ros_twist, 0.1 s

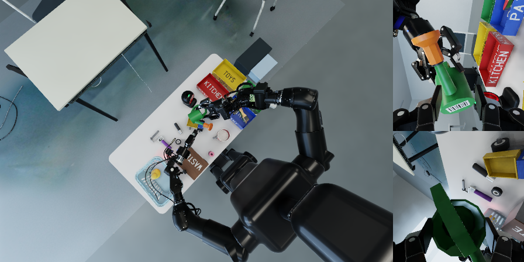R 502 -79 244, 46 69 -56, -80 4 -60, 69. L 437 22 240, 24 -97 -11, -10 8 -99, 45. Camera 385 66 1047, 7 -7 -100, -71 -71 0

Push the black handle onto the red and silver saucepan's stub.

right_twist: {linear: {x: -0.006, y: -0.046, z: -0.070}, angular: {x: 0.30, y: 0.23, z: -0.52}}
right_gripper: {position: 0.027}
left_twist: {linear: {x: 0.048, y: 0.040, z: -0.086}, angular: {x: 0.70, y: -0.23, z: 0.03}}
left_gripper: {position: 0.046}
